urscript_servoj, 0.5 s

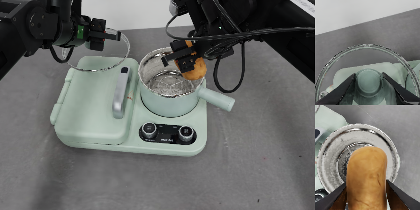R joints 25 116 121 -60 0 4, 475 -88 211, 49 19 -85, 36 -93 0, 44. L joints -19 120 118 -38 1 0, 563 116 217, 70 -24 -67, -32 -95 1, 30. Camera 73 16 607, 59 -5 -81, -9 -100 0
servoj([0.4363, 2.0249, 2.1106, -1.0420, 0.0041, 0.0640]) # right
rq_move(125) # right
servoj([-0.3313, 2.1020, 2.0631, -0.6577, 0.0133, -0.0023]) # left
rq_move(168) # left

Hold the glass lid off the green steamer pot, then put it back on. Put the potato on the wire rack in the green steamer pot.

servoj([0.4390, 2.1166, 2.2443, -1.0623, -0.0216, 0.0229]) # right
rq_move(255) # right
servoj([-0.3293, 2.0884, 2.0727, -0.6448, 0.0124, 0.0032]) # left
rq_move(255) # left
